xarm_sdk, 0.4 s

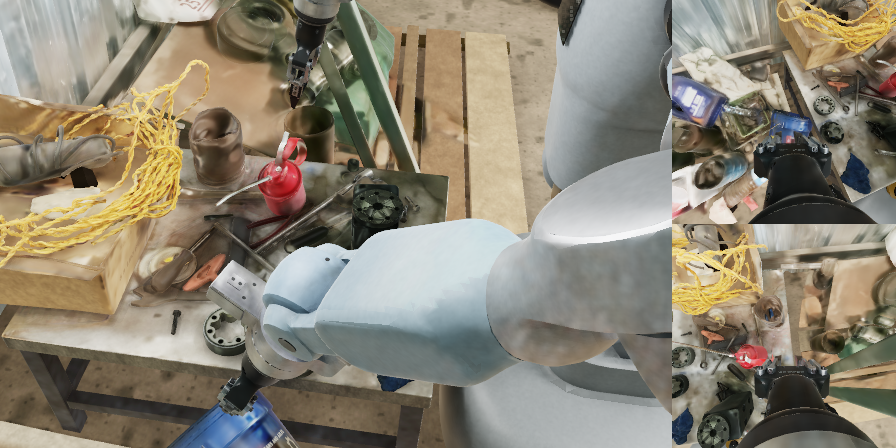R 490 -270 170, 21 -3 -98, -11 -99 1, 32. L 451 331 141, 40 -15 -91, -34 -94 0, 29. Camera 259 756 891, 11 -70 -70, -99 -15 0
right.set_servo_cartesian([489.7, -270.3, 170.1, 179.3, -12.3, -5.9])
right.set_gripper_position(261)
left.set_servo_cartesian([451.3, 330.8, 140.7, 179.8, -24.9, -19.8])
left.set_gripper_position(236)

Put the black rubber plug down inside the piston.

right.set_servo_cartesian([388.0, -284.6, 103.5, 179.9, -11.5, -13.4])
right.set_gripper_position(338)
left.set_servo_cartesian([451.4, 330.7, 140.8, 179.9, -24.9, -19.8])
left.set_gripper_position(231)
